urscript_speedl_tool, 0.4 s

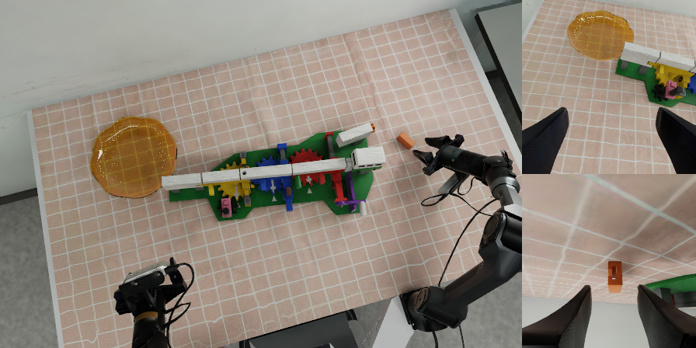R 463 1128 377, -48 71 51, -72 1 -69, 45. L -233 929 27, -16 71 69, 94 -11 33, 89. Camera 1180, 0 97 26, 100 0 0

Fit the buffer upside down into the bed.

speedl(in_tool([0.001, -0.001, 0.001, 0.01, 0.00, 0.00]), a=5) # right
rq_move(146) # right
speedl(in_tool([0.000, 0.000, 0.000, 0.00, 0.00, 0.00]), a=5) # left
rq_move(29) # left
